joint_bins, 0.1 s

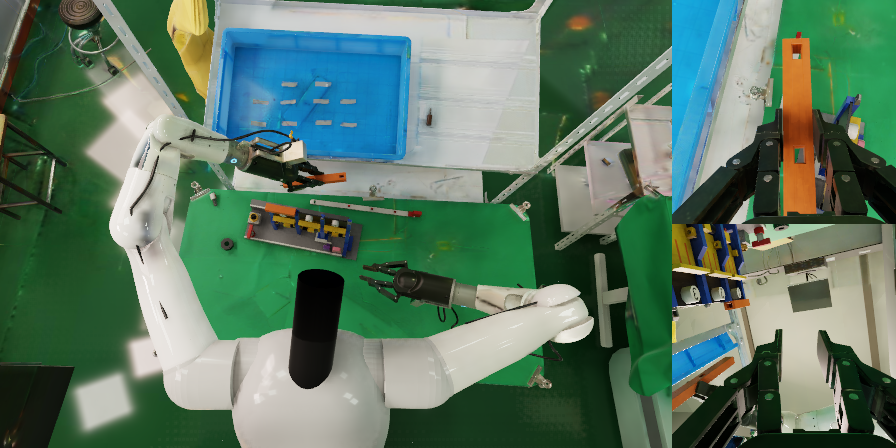R joints -70 22 15 73 33 -84 112, 246 -134 239, 27 92 -28, -93 32 18, 27. L joints -131 66 93 -32 42 86 -14, 493 -6 329, 6 -72 -69, -100 -8 0, 22. Camera 40 -42 1347, 30 -1 -95, -1 -100 1

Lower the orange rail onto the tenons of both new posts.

128 128 128 128 128 128 128 73 137 137 127 143 128 137 149 0
